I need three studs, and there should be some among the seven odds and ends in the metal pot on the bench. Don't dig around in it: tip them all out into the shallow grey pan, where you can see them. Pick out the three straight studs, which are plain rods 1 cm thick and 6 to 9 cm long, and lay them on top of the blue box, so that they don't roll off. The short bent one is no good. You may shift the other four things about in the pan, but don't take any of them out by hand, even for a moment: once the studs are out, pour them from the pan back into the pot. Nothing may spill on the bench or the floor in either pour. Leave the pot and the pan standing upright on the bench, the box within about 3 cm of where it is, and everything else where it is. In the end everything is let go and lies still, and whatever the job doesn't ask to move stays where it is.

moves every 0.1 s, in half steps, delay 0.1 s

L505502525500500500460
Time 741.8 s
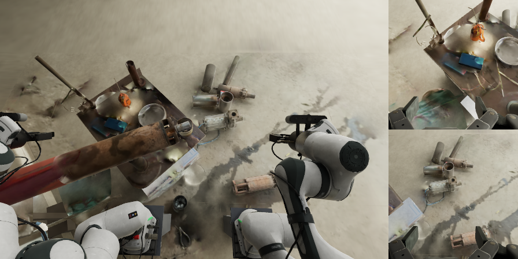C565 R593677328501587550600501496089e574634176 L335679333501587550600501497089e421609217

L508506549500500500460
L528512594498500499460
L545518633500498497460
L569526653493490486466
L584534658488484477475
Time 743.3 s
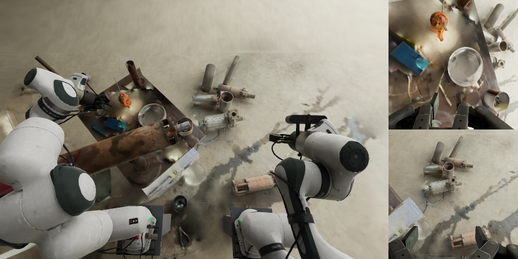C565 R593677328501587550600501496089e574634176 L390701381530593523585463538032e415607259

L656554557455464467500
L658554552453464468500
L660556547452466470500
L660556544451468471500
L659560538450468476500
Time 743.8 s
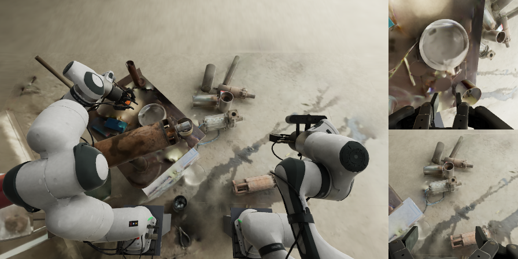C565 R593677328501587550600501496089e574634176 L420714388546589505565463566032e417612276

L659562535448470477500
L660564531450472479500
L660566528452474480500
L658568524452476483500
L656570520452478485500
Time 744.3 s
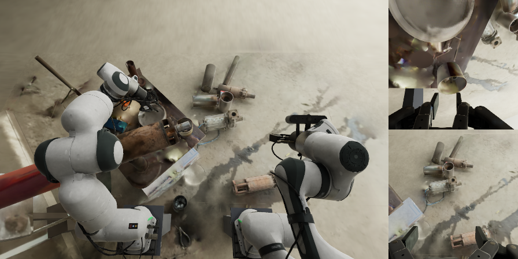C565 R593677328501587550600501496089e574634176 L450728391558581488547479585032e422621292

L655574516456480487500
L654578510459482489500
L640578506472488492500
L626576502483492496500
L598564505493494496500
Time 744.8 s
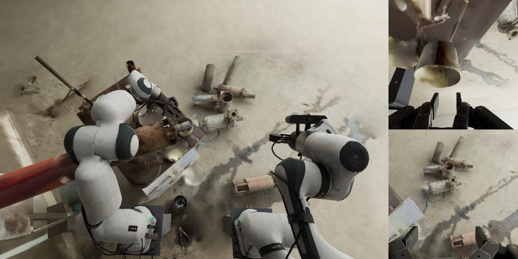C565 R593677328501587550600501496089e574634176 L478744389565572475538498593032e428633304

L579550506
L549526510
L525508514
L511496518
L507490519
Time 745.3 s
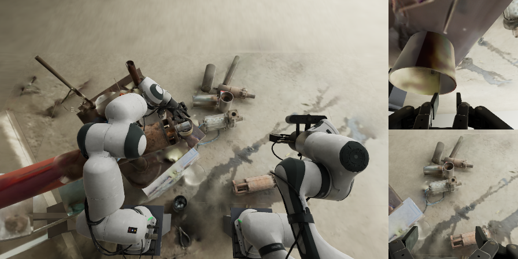C565 R593677328501587550600501496089e574634176 L490753387565571473537501593032e432638308

L509490518
L507492516
L507494514
L505498510
L505500504
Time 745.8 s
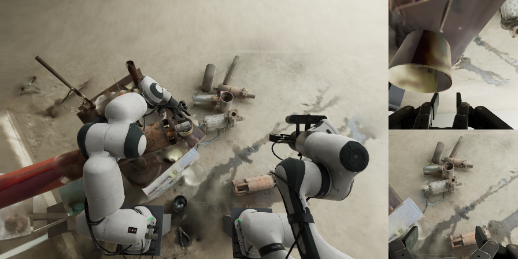C565 R593677328501587550600501496089e574634176 L490752389566571475536500593032e432638308

hold
hold
hold
hold
hold
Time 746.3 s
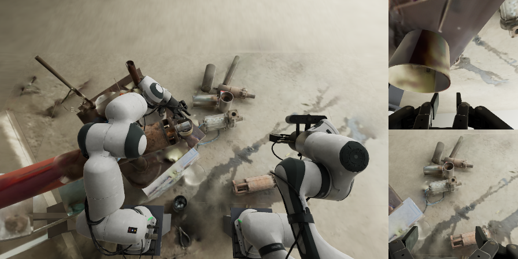C565 R593677328501587550600501496089e574634176 L490752390566571475535500594032e432638308

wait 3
L500512500
L503524500
L503538500
L503548500
L502548501
L502544501
L500532503
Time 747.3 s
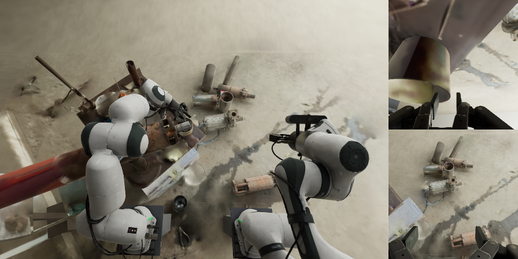C565 R593677328501587550600501496089e574634176 L491759389566571475534502594032e433641310

L500522503
L500510503
L500504503
hold
hold
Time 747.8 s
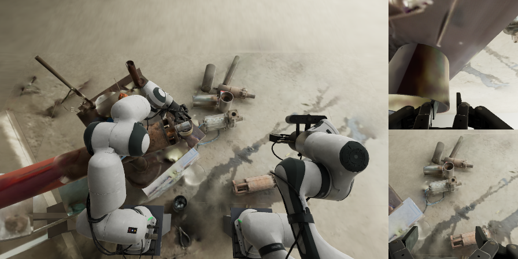C565 R593677328501587550600501496089e574634176 L491762390566571475534502594032e433643311

L499500502504504498469
L500502500504504498469
L500502500503504500472
L500502500501502498482
L499502502500502500491
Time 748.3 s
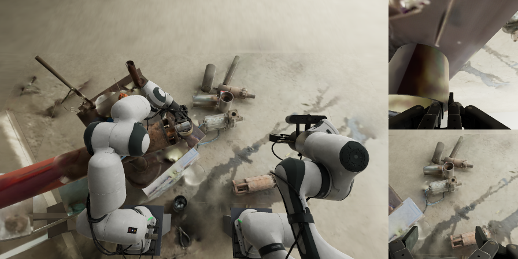C565 R593677328501587550600501496089e574634176 L491762390566571475535500594009e433643311

L499502502500500500493
L499502502500500500493
L499502502500500500493
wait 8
L498484499
L498468499
L480444512504502501493
L461420522507506501493
L429386537514510502493
L406358543520516501493
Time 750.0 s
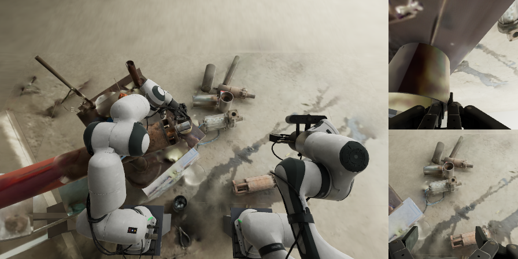C565 R593677328501587550600501496089e574634176 L489760394566572477536496593008e432643311

L378360551533526499493
L358374555544534498493
L359398551555540497493
L370416542562544492493
L391430526567544489493
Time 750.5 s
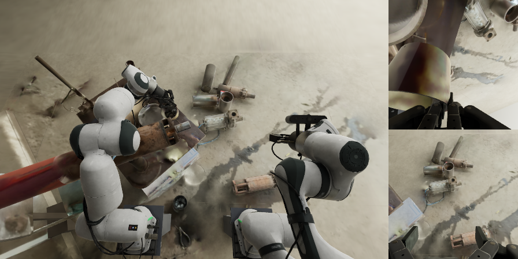C565 R593677328501587550600501496089e574634176 L466744408564576488551470580008e425639309

L408436519571542484493
L434440510565534482493
L454440498558526478493
L480446486538516483493
L500450479522508490493
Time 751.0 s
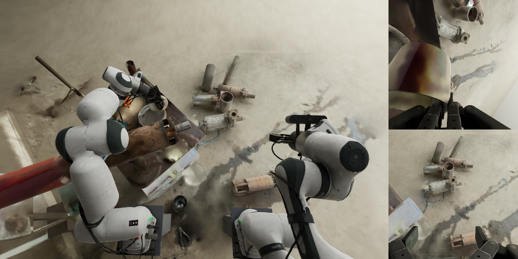C565 R593677328501587550600501496089e574634176 L448740416569572503563438546008e416637308

L511452478510502495493
L518452479
L515452479
L511452481
L506456481
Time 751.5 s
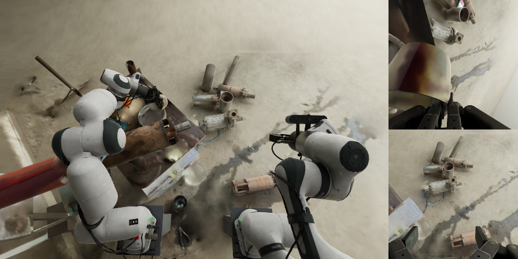C565 R593677328501587550600501496089e574634176 L449738415571570505563433540008e415635306

L500466484
L499476489
L497490495
L500498500
L502504504
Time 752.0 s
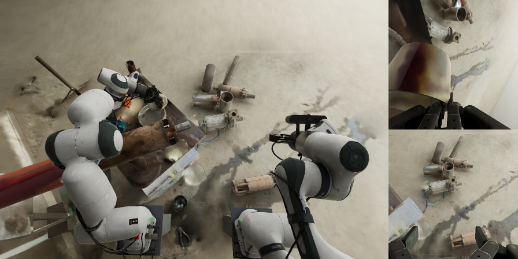C565 R593677328501587550600501496089e574634176 L449733412572569507562432540008e415631302

L502506507
L502504507
L501504508
L499504507
L499504507
L493502505508506499493
L487502502517512501493
L472506502540518490493
L459510499559522477493
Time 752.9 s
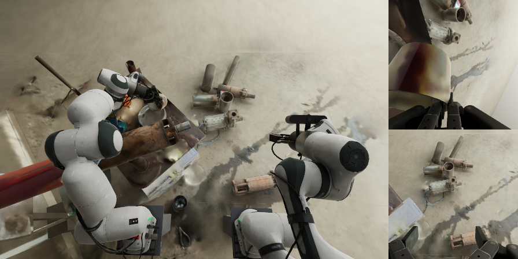C565 R593677328501587550600501496089e574634176 L448733413572569508563431536008e414631302

L451526490571520466493
L449542483574518463493
L460546479568512463493
L477542478563510467493
L494534479552508470493
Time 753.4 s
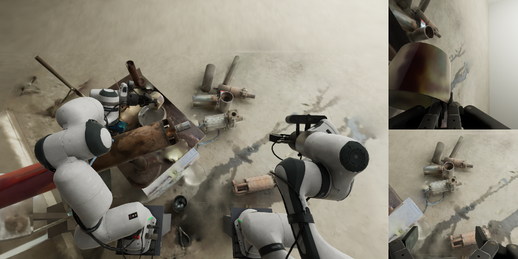C565 R593677328501587550600501496089e574634176 L439739412585547526548413499008e404634303

L503526481546506474493
L506516484539506478493
L506508484534506482493
L504502483530506483493
L504498483527506484493
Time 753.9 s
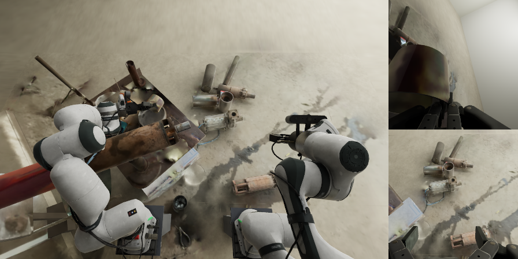C565 R593677328501587550600501496089e574634176 L437746410590528534537410477008e396641305

L503496484526504482493
L503494484526504482493
L503494484526504482493
L503492484526504482493
L503490484526504482493
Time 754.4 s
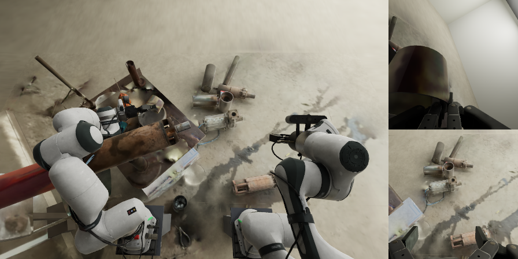C565 R593677328501587550600501496089e574634176 L436747408592517536531411465008e391645306

L502486486526504482493
L502482486527504484493
L502478488527504484493
L502476488527504484493
L502476488527504484493
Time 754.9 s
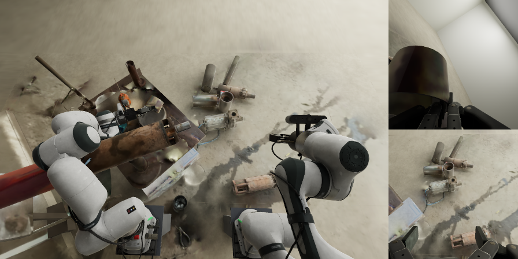C565 R593677328501587550600501496089e574634176 L435746406592507538525414454008e388648306

L506480487529504488493
L507486485531506492493
L511494481536508501493
L514500478538510508493
L519512471543514518493
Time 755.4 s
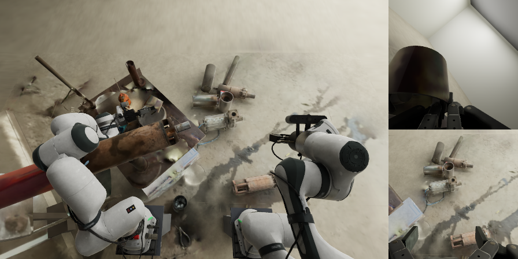C565 R593677328501587550600501496089e574634176 L435745405593500537523422441008e385651306

L520522464546516526493
L522534456551520530493
L522542453552522534493
L520538452555522534493
L519534450557524532493
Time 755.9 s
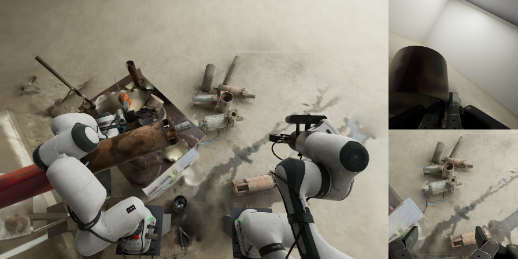C565 R593677328501587550600501496089e574634176 L437748402595503532529447420008e385651306

L516524450559524526493
L510516451559524524493
L506514453558524518493
L502512454558524512493
L501508462542520507493
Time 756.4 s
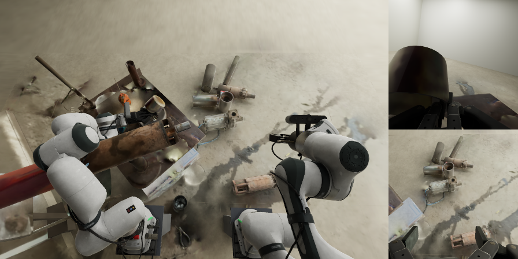C565 R593677328501587550600501496089e574634176 L438751398596508525526484405008e385651306

L500506469526516501493
L502508473511512499493
L504508474507512498493
L504508474504510498493
L504506474504510498493
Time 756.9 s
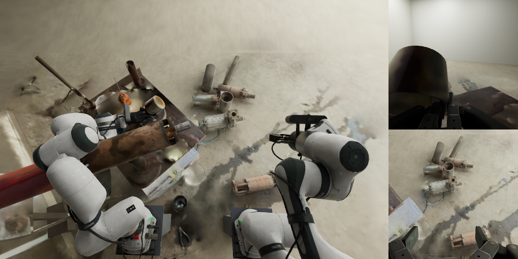C565 R593677328501587550600501496089e574634176 L437751396597507523523497403008e385652306

L503506479501508498493
L499506486
L498504493
L498500499
hold
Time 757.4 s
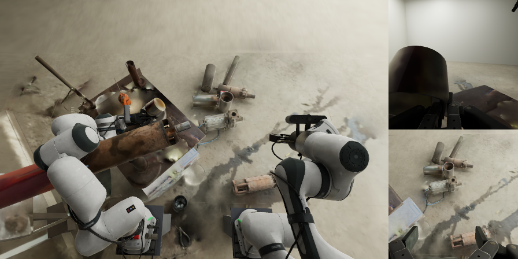C565 R593677328501587550600501496089e574634176 L438752393598506519519498402008e384653307

hold
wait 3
L507490495483502501493
L509478489466502503493
L527462478435504508493
L541448467415504514493
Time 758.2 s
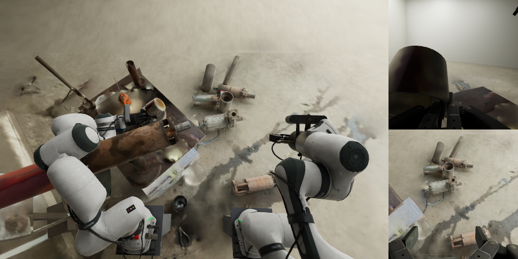C565 R593677328501587550600501496089e574634176 L438751393598507518518489402008e386651306

L561440460398500521493
L573442454390496527493
L582450456386490532493
L583458458386486535493
L584470466390480537493
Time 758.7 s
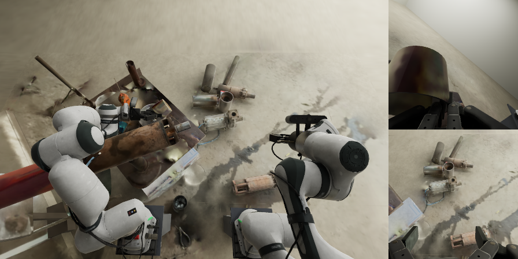C565 R593677328501587550600501496089e574634176 L450741389597523505519434427008e397639304

L581478472390476540493
L582490481393470543493
L581498488396466545493
L579508496399462548493
L577514502400458549493
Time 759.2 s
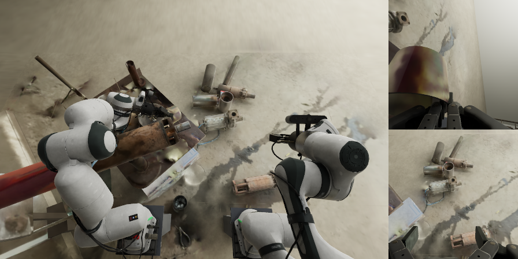C565 R593677328501587550600501496089e574634176 L468738385589544492543410489008e411630300

L571524513405454550493
L568530521408450553493
L563544527412446557493
L558556534414444558493
L550568537421442559493
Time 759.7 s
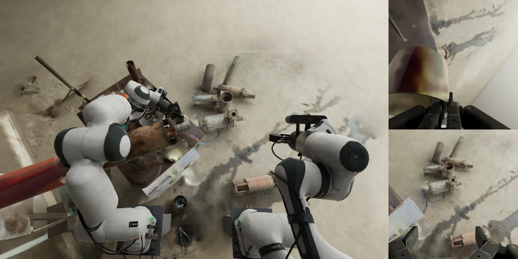C565 R593677328501587550600501496089e574634176 L483742384576562480562442553008e423630301

L542576541427442558493
L530578539443450549493
L520576535458460540493
L511570530476472525493
L501564527490482515493
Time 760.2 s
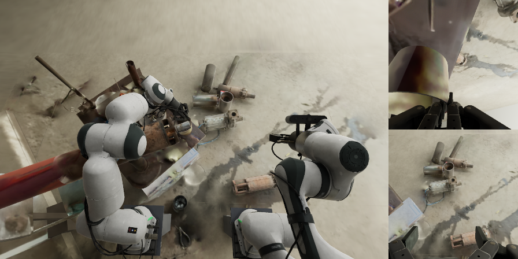C565 R593677328501587550600501496089e574634176 L491754386562573470553489584007e433638307

L496552526498488509493
L496544523500492506493
L499528523502494504493
L499518520502494504493
L500518518502496504494
